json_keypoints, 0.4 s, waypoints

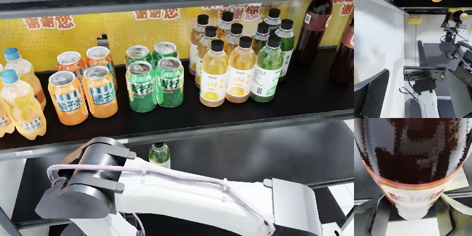R 270 61 -207, 98 -10 -15, -10 -99 1, 62. L 188 276 311, 46 1 -89, 2 -100 0, 87. Camera -164 -32 486, 72 -11 -69, -16 -99 0
{"right": {"points": [152.3, 73.0, -189.3, 274.4, 101.5, -207.6, 266.1, 20.3, -207.1]}, "left": {"points": [133.2, 274.2, 417.3, 189.5, 222.5, 310.4, 186.9, 329.4, 310.8]}}

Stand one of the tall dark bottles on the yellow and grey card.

{"right": {"points": [227.2, 65.3, -195.0, 346.9, 74.8, -214.6, 343.5, 35.1, -214.0]}, "left": {"points": [133.1, 274.1, 417.3, 189.4, 222.4, 310.4, 186.7, 329.4, 310.8]}}
